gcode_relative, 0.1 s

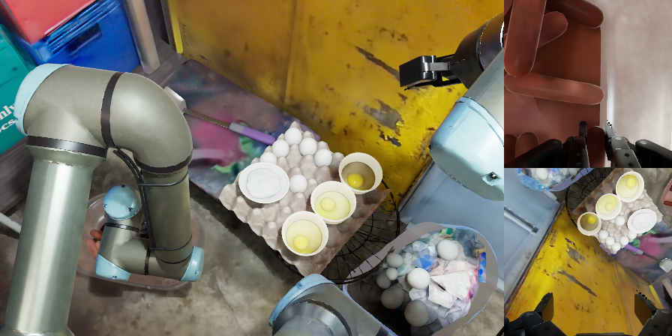R 371 -264 727, 48 -1 -88, -2 100 -2, 87. L 444 248 27, 21 -5 -98, 95 -22 21, 21. Camera -17 16 1232, 46 -3 -89, -4 -100 1

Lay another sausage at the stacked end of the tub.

T2 G91 G1 X-0.3 Y0.0 Z-0.6 A0.0 B0.1 C-0.3 S26.8
